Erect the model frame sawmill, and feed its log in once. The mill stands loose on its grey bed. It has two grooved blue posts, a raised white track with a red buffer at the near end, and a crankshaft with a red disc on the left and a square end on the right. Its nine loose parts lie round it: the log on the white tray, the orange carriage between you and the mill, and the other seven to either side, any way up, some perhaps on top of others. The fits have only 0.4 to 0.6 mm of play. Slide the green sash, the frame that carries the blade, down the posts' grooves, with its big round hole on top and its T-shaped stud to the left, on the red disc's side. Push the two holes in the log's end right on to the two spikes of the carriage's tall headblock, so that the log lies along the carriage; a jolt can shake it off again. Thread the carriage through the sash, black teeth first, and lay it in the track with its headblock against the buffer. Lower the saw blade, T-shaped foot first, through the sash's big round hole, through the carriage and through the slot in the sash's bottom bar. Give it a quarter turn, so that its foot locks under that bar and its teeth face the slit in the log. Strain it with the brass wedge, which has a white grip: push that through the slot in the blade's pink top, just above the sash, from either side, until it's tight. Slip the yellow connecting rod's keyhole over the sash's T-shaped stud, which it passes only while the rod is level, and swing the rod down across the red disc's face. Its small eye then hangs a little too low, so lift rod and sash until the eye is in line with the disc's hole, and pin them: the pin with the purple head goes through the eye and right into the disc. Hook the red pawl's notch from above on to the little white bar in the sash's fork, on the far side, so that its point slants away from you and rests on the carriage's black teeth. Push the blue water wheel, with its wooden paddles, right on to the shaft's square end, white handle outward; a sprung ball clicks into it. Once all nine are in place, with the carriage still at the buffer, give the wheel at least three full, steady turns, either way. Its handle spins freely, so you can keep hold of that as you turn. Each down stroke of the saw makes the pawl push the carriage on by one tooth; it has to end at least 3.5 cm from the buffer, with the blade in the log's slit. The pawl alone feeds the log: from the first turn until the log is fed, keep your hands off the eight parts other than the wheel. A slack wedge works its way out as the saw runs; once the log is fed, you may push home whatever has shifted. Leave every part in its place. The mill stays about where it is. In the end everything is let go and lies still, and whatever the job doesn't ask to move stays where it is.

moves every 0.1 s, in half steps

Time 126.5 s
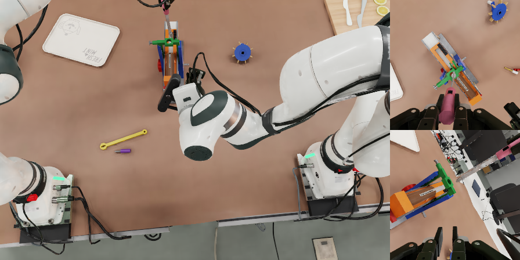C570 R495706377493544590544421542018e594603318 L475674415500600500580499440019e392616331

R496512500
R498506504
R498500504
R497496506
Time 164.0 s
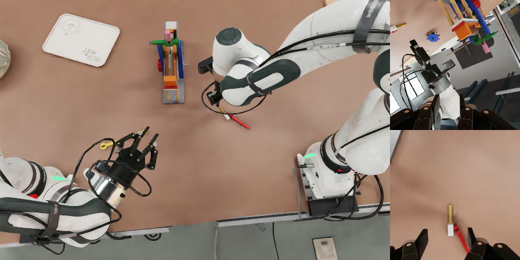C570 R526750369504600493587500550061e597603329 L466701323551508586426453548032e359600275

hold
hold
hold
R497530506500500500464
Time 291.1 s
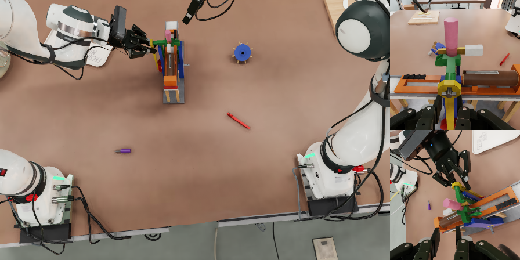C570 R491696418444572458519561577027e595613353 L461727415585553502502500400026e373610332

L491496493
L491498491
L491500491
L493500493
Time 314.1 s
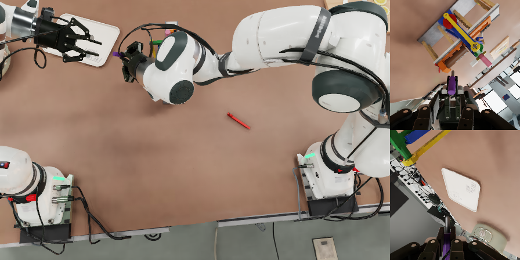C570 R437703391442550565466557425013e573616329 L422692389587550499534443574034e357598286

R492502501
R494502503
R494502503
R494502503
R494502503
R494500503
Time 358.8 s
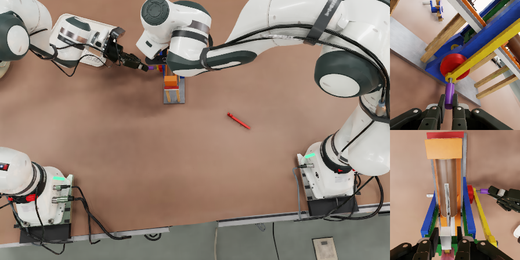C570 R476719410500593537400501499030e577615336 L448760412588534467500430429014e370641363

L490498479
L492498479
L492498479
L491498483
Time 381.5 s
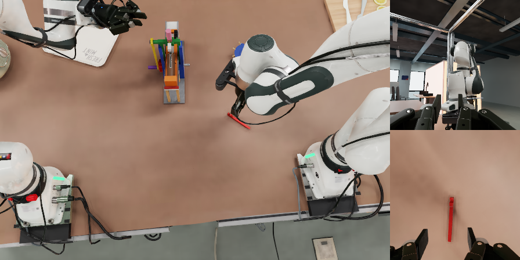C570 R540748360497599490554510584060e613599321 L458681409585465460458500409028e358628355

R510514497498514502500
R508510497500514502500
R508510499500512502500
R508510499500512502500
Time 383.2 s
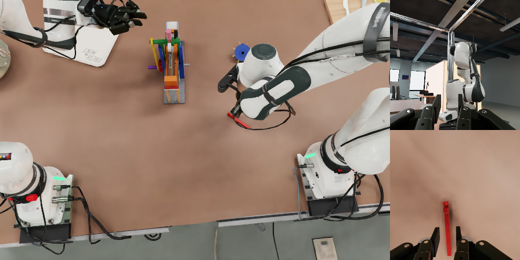C570 R541759360492599489563513577027e602602326 L458681409585466461458500409028e358628355

R478538500498492502500
R478530502500492502500
R480526500500492502500
R482526498500492502500
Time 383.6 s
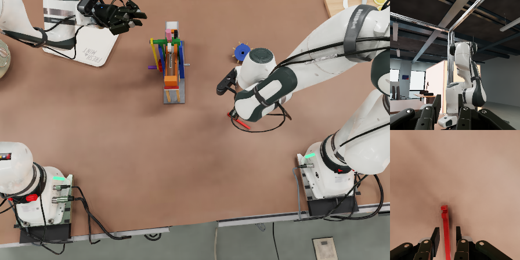C570 R540765360492599489563514577027e596604330 L458681409585466461458500409028e358628355

R484522499500492500500
R484520499500492500500
R484518501500492500500
R484514501500492502500
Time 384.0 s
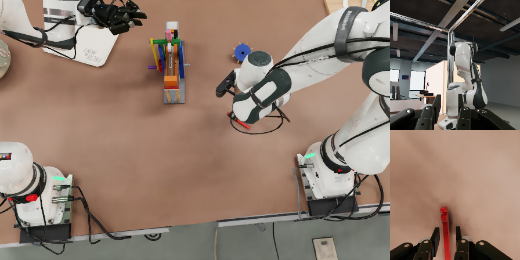C570 R540768360493599489563513577027e593605331 L458681409585466461458500409028e358628355

R484512501500492502500
R486510501500492502500
R486510503500494502500
R486508503500494502500
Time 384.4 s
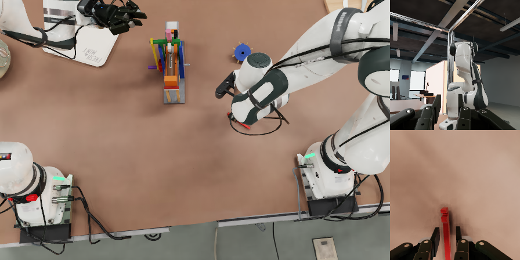C570 R539769359492599489563513577027e591606331 L458681409585466461458500409028e358628355

R486508503500492502500
R488508503498492502500
R488508505498492502500
R488506505500494500500
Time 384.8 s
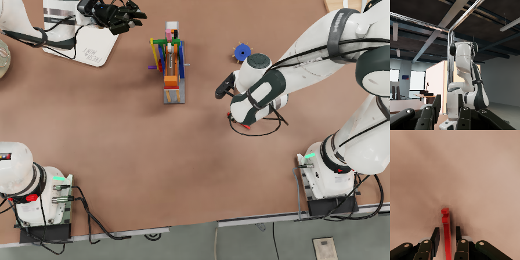C570 R539770359492599489562514577027e590606332 L458681409585466461458500409028e358628355

R487504507500494500500
R490502505500494500500
R490502505500494500500
R491502505500494500500
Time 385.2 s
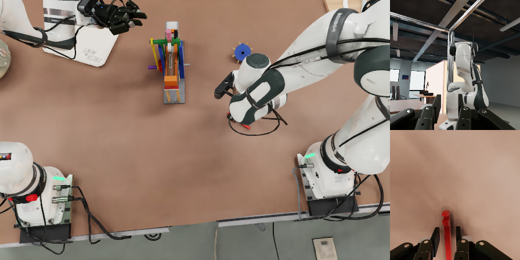C570 R538770359492599489562514577027e590607332 L458681409585466461458500409028e358628355

R494502503
hold
hold
hold
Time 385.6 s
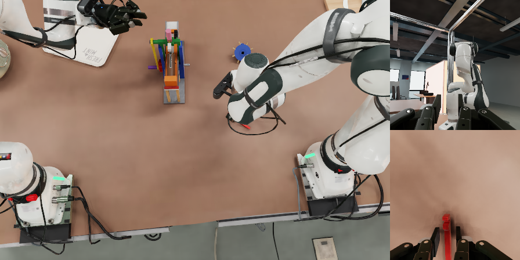C570 R537770360492599489560514579027e589607333 L458681409585466461458500409028e358628355

R504498496
R504498496
R502498496
R502498496
R502498496
R502498496
R502498496
R502498496
R502498496
R502498496
R502496496
R502494496
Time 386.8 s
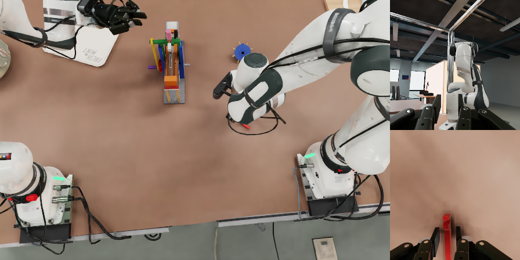C570 R537770360493599488560514579027e589607333 L458681409585465461458500409028e358628355

R502494498
R502494500
R502494502
R502494502
R500494502
R500494502
R500494502
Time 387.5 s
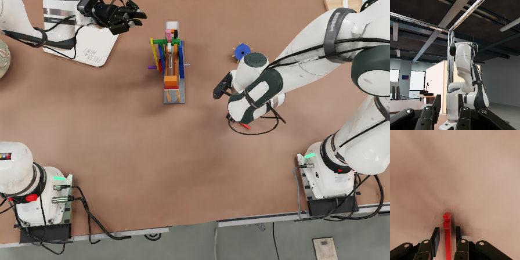C570 R538770360493599488560514579027e589607332 L458681409585465461458500409028e358628355

R502496500
hold
hold
hold
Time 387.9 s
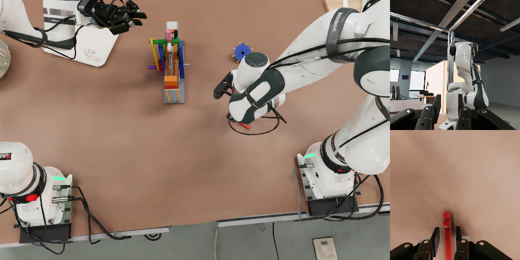C570 R538769359493599488560514579027e590607332 L458681409585465461458500409028e358628355

hold
R498500502500500502473
R498502502500500502473
R498502502500500502474
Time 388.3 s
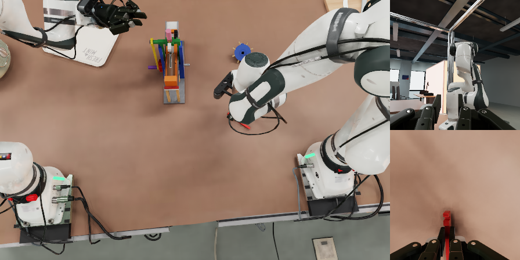C570 R538769359493599488560514579009e590607332 L458681409585465461458500409028e358628355

R498502502500500502490
R498502502500500502493
R498502502500500502493
R498502502500498500493
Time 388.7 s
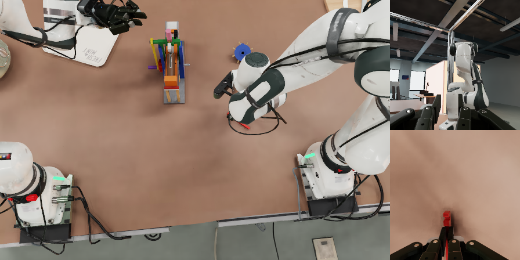C570 R538769359492599488561514578007e590607332 L458681409585465461458500409028e358628355

hold
hold
hold
hold
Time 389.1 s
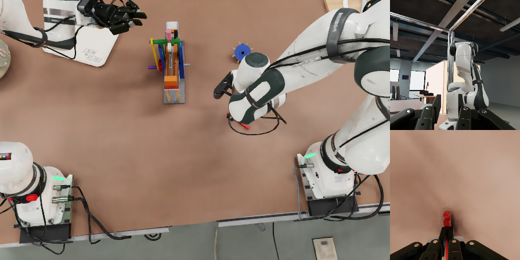C570 R538769359492599488560514579007e590607332 L458681409585465461458500409028e358628355

hold
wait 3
R500476500 L525490486
R500450500 L550478474498500502500
R500444500 L555478473
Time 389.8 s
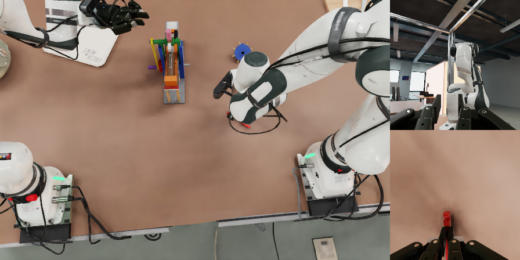C570 R538769360493599489558513580007e591606332 L460680408585465461458500409028e358628355

R486422505500506504493 L559476469
R475410508503506508493 L557476469
R473416506503506508493 L546480474
R467414507503504510493 L542482476
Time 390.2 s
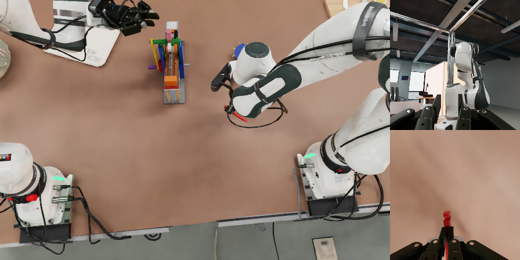C570 R534759363490599490557514581007e599603328 L468677405585464461458499409028e361625353

R463416511505504512493 L540484477
R458416516505504512493 L538484477504500502500
R454412520507504513493 L528488482
R450410524505504512493 L517492489
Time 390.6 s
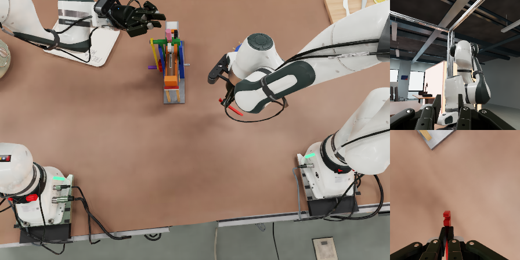C570 R527747366482598495555514582007e607601324 L474674402585465461458499409028e363624351

R448408525505504512493 L507496495
R448408525505502514493
R449406528507502515493
R452408526507502513493
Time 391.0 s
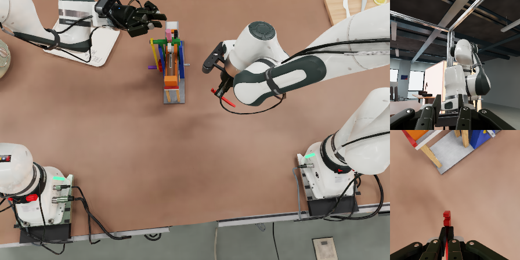C570 R519735370474597499553515583007e612600321 L474674401585465460458499409028e363623351

R454406524507502513493
R454406524505502512493
R454406522505504514493
R454404522507502515493
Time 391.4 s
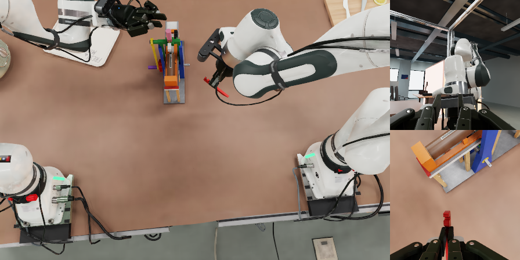C570 R513724374468595503551515585007e616599318 L475674401585466460458499409028e363623350

R454404522507502513493
R456404522507502513493
R456402522507502513493
R456402520507502513493
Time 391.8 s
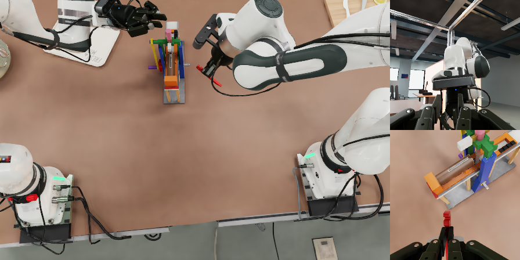C570 R507712379461592508549514586007e619599317 L475674401585466460458499409028e364622350

R456404518507502513493
R458402518507500513493
R458402518507500513493
R460402519507500513493
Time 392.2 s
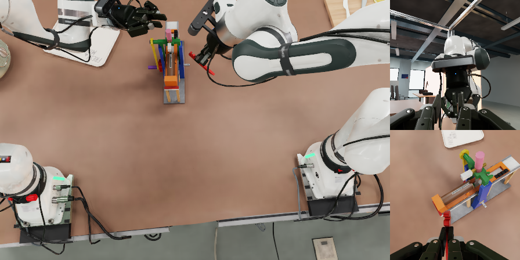C570 R500697383453587513547513587007e622599315 L475674401585466460458500409028e364622350

R460402521509500513493
R460402521509498513493
R460404523511498511493
R456404524511498511493
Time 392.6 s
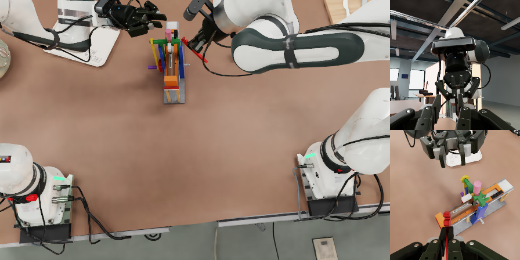C570 R494684387447583518546510588007e623599314 L475674401585466460458500409028e364622350

R453406528513498511493
R453410528511498509493
R449422534511496507493
R447436533510496505493
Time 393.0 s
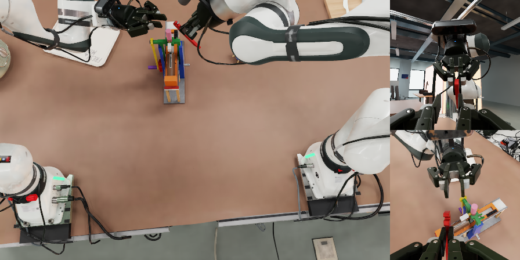C570 R489673391443579522544507589007e623599314 L475674401585466460458500409028e364622350

R447454533510496503493
R453472528506498501493
R453484528504498498493
R456488526
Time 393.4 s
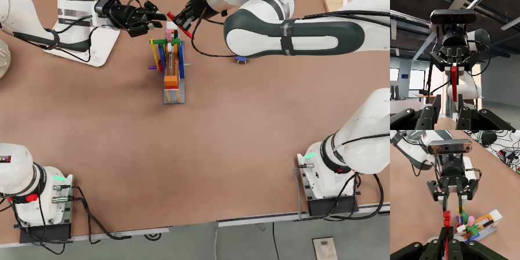C570 R485667395442577525543503590007e620599316 L475674401585466460458500409028e364622350

R458488524502498498493
R460490521
R464490519502498498493
R466492517
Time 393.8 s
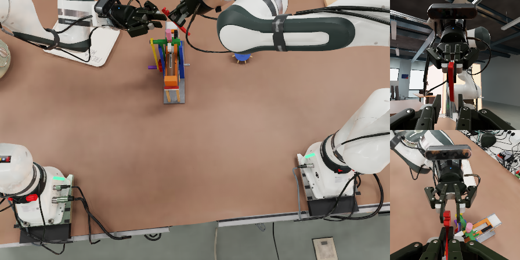C570 R481666398442577526542501591007e616599318 L475674401585466460458500409028e364622350

R469490515502498498493
R469492513
R473492510
R477494506
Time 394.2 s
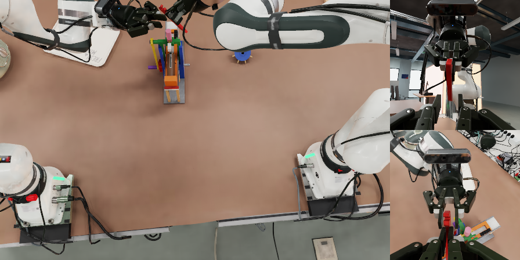C570 R479666400442577527542500591007e615599319 L475674401585466461458500409028e364622350

R480494504
R482494502
R484494503
R484494501
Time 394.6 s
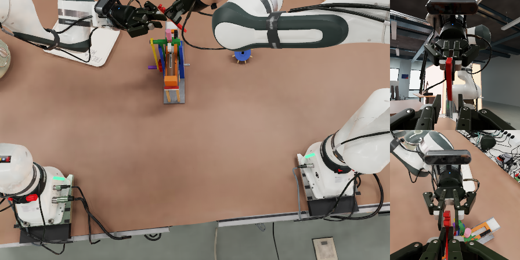C570 R479666400442577527542500591007e614599319 L475674401585466461458500409028e364622350

R486496501
R490498501
R494500501
hold
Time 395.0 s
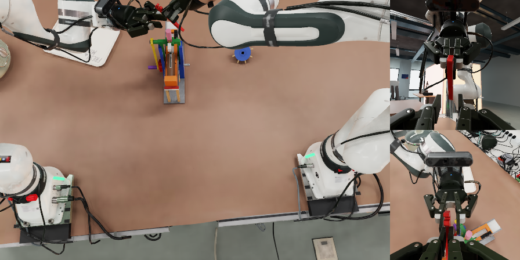C570 R477665400442577526541500591007e613599320 L475674401585466461458500409028e364622350

hold
hold
hold
hold
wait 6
